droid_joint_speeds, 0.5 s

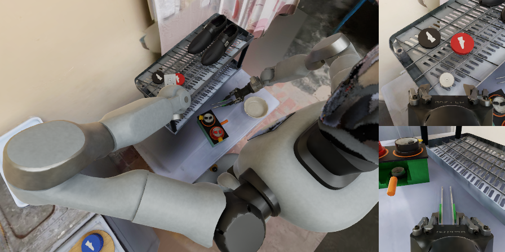R joints -22 38 -80 58 52 35 -28, 381 -256 10, 29 74 -61, 93 -36 0, 35. L joints 133 53 -74 -120 -133 15 -39, 462 72 315, 45 -20 -87, -51 -86 -7, 72. Camera 88 256 1091, 27 -21 -94, -62 -79 0

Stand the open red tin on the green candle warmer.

[-0.05, -0.01, 0.09, 0.00, -0.04, -0.02, -0.02, 0.68, 0.00, 0.00, 0.00, 0.00, 0.00, 0.00, 0.00, 0.29]
